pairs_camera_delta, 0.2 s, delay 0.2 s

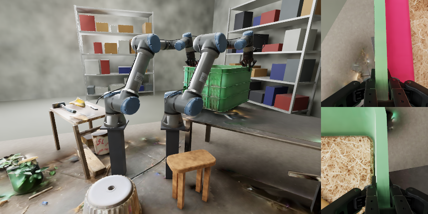R 770 -325 1479, 26 82 51, 70 20 -68, 19. L 307 -355 1575, 27 81 52, 70 20 -68, 18. Camera 861, 0 -96 -28

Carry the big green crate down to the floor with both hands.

R: position x=-18 y=-8 z=+19 rotation rx=+0.4 ry=-0.8 rz=-0.6 grip=-19 | L: position x=-19 y=-4 z=+16 rotation rx=-0.5 ry=-0.6 rz=+0.0 grip=-18
